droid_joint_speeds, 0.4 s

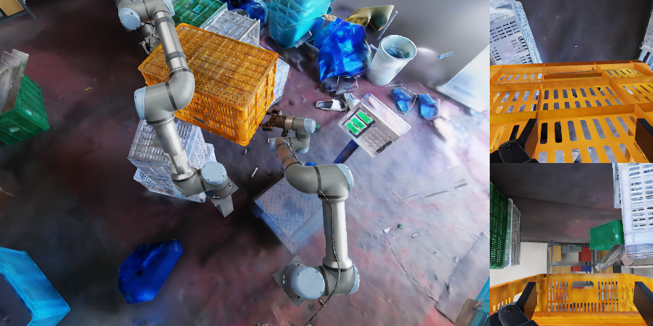R joints -35 -153 -66 2 141 149, 441 453 653, -35 86 -38, -93 -37 1, 88. L joints 159 -55 38 -70 -101 316, 176 996 920, 17 -11 -98, 91 39 12, 87. Camera -159 -108 1814, 27 31 -91, 76 -65 0

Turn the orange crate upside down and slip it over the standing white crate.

[0.10, -0.02, 0.07, -0.09, 0.05, -0.05, 0.00, 0.23, -0.06, 0.07, 0.00, 0.00, 0.09, 0.00]
